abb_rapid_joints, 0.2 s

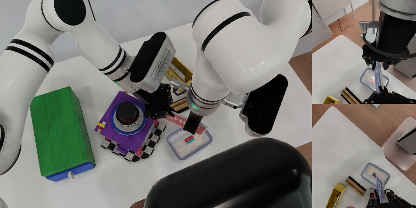R joints 88 77 -132 -109 -86 -95 54, 248 -94 255, 9 -7 -99, -67 73 -12, 26. L joints -80 -99 116 46 -102 -91 -266, 292 -54 238, -35 -45 -82, -68 73 -11, 4. Camera 99 56 767, 38 -15 -91, -36 -93 0
T_ROB_R: MoveAbsJ [88.1,76.9,-132.4,-109.0,-86.4,-95.2,54.1], vmax, fine, tool0;
T_ROB_R: g_MoveTo 26.4;
T_ROB_L: MoveAbsJ [-80.5,-98.6,115.7,46.2,-102.3,-91.2,-266.0], vmax, fine, tool0;
T_ROB_L: g_MoveTo 4.0;

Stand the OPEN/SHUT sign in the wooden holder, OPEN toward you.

T_ROB_R: MoveAbsJ [86.2,78.4,-134.4,-109.4,-89.3,-93.6,53.9], vmax, fine, tool0;
T_ROB_R: g_MoveTo 22.7;
T_ROB_L: g_MoveTo 0.0;
